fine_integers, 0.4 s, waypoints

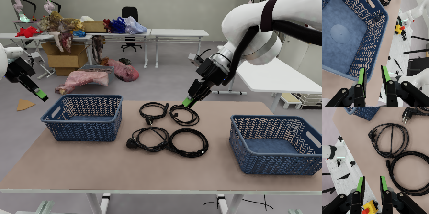R 438 -70 222, -21 62 -75, 66 -48 -58, 34. L 486 516 207, -25 -74 -63, -61 -39 70, 34. Camera -123 18 571, 84 2 -55, 3 -100 1
43766,-6952,22190,-22284,-9589,-701,3382,48622,51649,20680,20746,-8692,735,3404

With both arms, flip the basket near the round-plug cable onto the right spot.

48998,5444,20667,-20770,-5165,-246,3438,51231,55634,18820,18408,-4193,487,3388
